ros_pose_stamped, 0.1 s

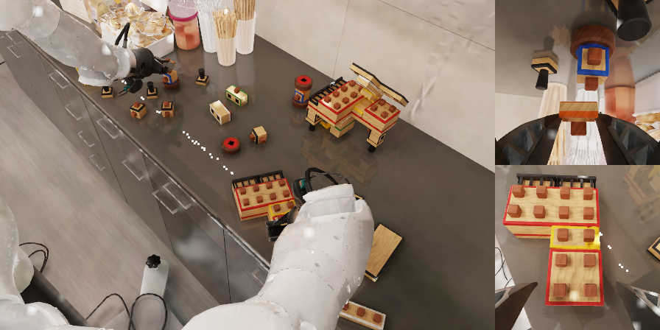R 492 -209 80, 24 44 -87, 88 -47 0, 74. L 607 409 94, 83 18 -53, -25 96 -7, 30. Camera 133 -458 807, 42 46 -78, 74 -67 0
right_pose: {position: {x: 0.4915, y: -0.2086, z: 0.0799}, orientation: {x: -0.828, y: -0.497, z: -0.224, w: 0.131}}
right_gripper: {position: 0.0742}
left_pose: {position: {x: 0.6065, y: 0.4089, z: 0.0944}, orientation: {x: -0.128, y: 0.864, z: 0.034, w: 0.486}}
left_gripper: {position: 0.0302}

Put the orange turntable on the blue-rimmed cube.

right_pose: {position: {x: 0.4916, y: -0.2085, z: 0.0799}, orientation: {x: -0.828, y: -0.497, z: -0.224, w: 0.132}}
right_gripper: {position: 0.0748}
left_pose: {position: {x: 0.6092, y: 0.4154, z: 0.0904}, orientation: {x: -0.116, y: 0.862, z: 0.046, w: 0.491}}
left_gripper: {position: 0.0000}
